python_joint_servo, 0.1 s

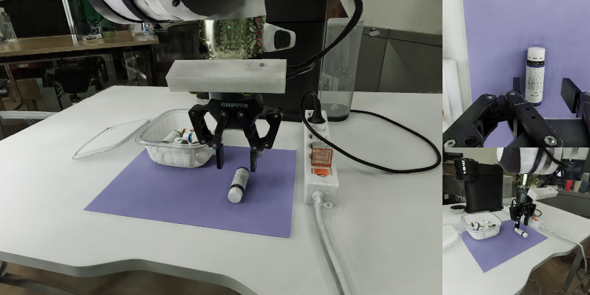R joints -8 24 -4 -137 7 161 -23, 482 -116 55, 0 0 -100, -6 100 0, 50. Camera 73 -233 301, 84 29 -45, 30 -95 -5
arm.servo_j([-0.144, 0.424, -0.069, -2.383, 0.121, 2.809, -0.393])
arm.gripper.move(0.050)

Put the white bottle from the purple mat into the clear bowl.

arm.servo_j([-0.152, 0.477, -0.061, -2.362, 0.129, 2.839, -0.400])
